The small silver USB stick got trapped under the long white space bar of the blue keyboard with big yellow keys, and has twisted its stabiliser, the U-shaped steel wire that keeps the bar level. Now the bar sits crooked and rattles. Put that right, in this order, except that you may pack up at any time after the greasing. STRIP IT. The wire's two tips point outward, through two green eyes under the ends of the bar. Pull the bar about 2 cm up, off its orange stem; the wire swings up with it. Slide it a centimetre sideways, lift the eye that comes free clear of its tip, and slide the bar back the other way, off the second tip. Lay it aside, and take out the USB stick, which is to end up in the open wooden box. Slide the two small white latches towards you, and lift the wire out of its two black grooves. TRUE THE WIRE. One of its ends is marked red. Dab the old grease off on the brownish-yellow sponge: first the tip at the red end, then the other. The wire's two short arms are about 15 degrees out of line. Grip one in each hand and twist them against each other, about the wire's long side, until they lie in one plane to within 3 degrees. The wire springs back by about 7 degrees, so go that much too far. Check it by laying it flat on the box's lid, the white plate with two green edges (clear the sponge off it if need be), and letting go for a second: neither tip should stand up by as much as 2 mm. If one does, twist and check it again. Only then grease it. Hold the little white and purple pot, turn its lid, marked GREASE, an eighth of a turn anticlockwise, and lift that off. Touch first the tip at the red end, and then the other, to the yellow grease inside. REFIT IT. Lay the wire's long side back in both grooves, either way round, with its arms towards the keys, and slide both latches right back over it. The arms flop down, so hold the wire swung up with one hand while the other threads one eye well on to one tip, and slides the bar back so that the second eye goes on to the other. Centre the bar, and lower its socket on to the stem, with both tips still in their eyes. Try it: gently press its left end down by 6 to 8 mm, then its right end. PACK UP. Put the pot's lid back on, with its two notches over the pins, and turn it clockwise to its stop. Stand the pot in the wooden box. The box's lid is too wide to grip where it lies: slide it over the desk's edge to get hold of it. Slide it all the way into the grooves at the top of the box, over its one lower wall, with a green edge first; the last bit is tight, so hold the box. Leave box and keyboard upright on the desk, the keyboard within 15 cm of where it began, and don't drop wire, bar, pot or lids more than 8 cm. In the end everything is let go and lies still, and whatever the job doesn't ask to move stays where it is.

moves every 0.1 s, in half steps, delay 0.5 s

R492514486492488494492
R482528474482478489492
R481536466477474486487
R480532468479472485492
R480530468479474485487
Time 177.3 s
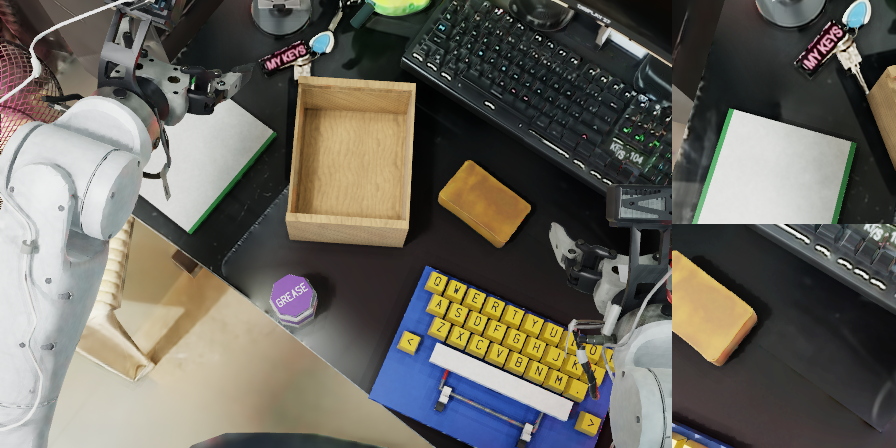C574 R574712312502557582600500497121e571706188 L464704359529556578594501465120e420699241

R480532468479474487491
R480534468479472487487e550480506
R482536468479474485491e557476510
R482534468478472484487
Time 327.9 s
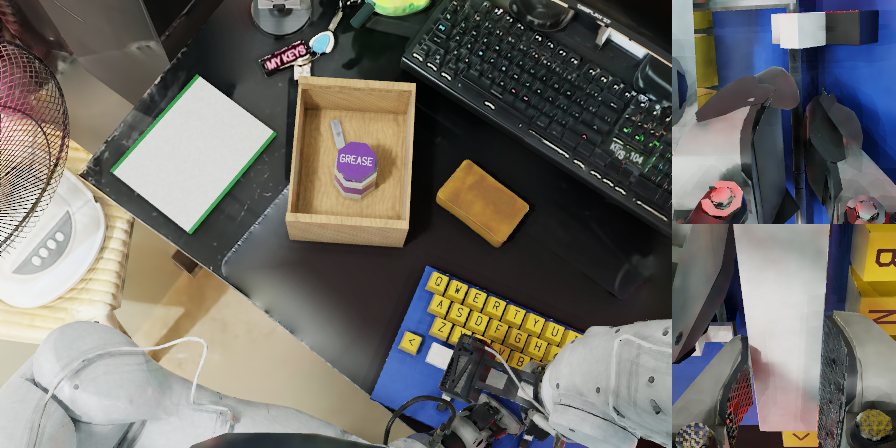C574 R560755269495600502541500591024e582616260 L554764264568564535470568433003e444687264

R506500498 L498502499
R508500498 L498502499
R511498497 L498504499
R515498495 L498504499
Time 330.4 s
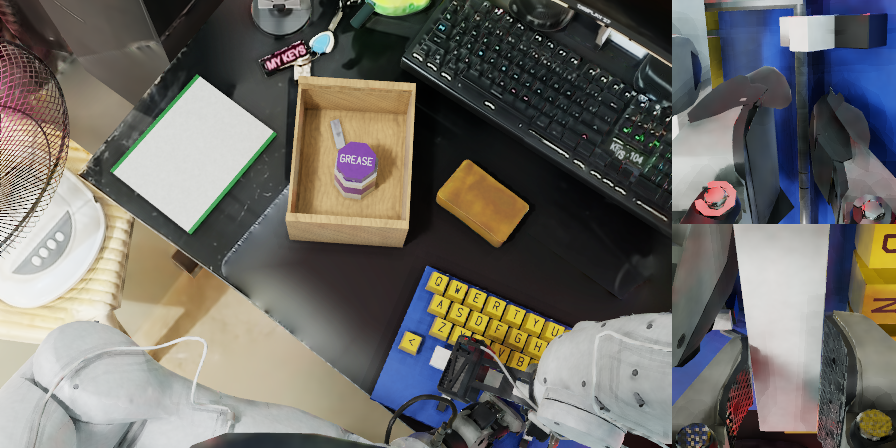C574 R562756268501600500541500591024e580616261 L554764265568564535470568433008e444687265

L434472503
L438472515
L462482518
R501500502 L467478529498500501500
R504500505 L463468543496502501500
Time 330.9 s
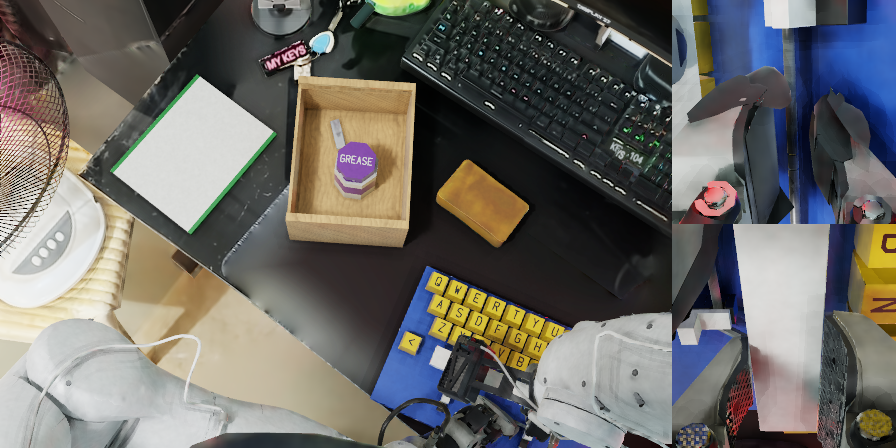C574 R562756268501600500541500591024e580616261 L550763263567565535469568433008e441686266

R504502507 L464462553498502501500
R504502507 L470458553498502501506
R501504504 L471454555498504501506
R501506504 L470450561498504501500e449458517
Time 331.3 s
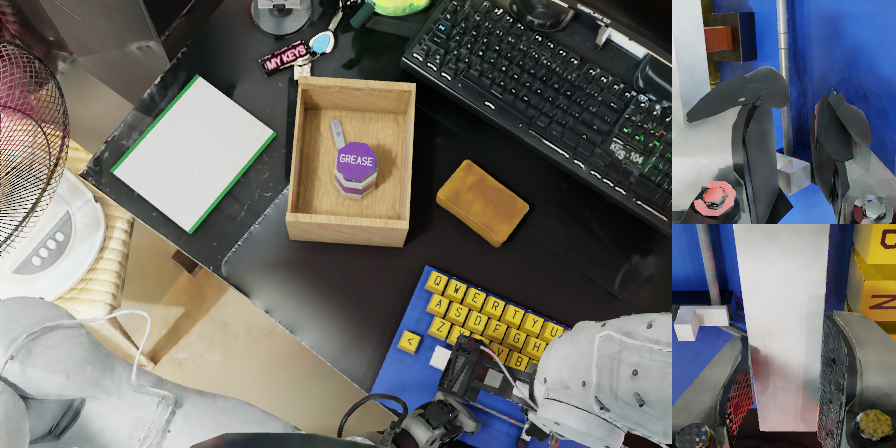C574 R562756268501600500541500591024e580616261 L539760265567566534468567433009e431682270

R501506502 L468454562498504501500e449460511
R501506502 L467458562496502499500
R501506502 L468460562496502501500
R500506500 L467464564498502501506
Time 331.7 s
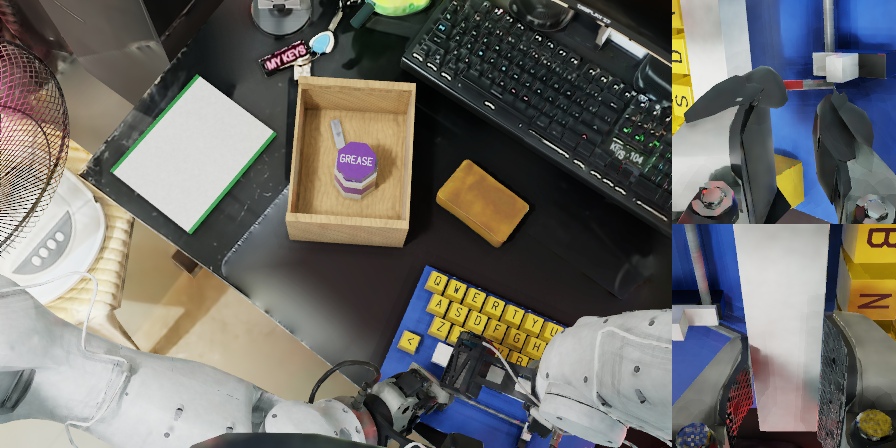C574 R562756269501600500541500591024e581616261 L530754274566569530465563431013e420674275

R498506501 L465468565498504501506
R498506501 L463474565499504502500
R498506499 L464480569501502502500
R498508499 L463486570499502502500
